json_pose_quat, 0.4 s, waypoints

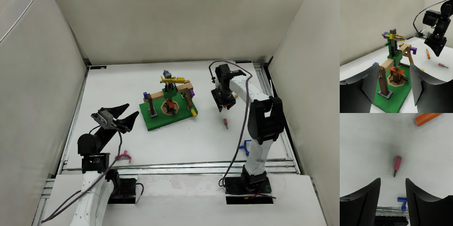R 368 -235 101, 20 -3 -98, 26 -96 9, 39. L 230 193 318, 73 -62 29, -64 -77 -5, 50. Camera -191 23 964, 53 2 -85, -1 -100 -3
{"right": {"position": [0.368, -0.235, 0.101], "rotation": [0.030, 0.986, 0.132, 0.096], "gripper": 0.039}, "left": {"position": [0.230, 0.193, 0.318], "rotation": [0.260, 0.554, -0.219, 0.760], "gripper": 0.050}}

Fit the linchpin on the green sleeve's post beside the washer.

{"right": {"position": [0.368, -0.256, 0.077], "rotation": [0.003, 0.999, 0.047, 0.020]}, "left": {"position": [0.240, 0.195, 0.303], "rotation": [0.264, 0.582, -0.202, 0.742]}}
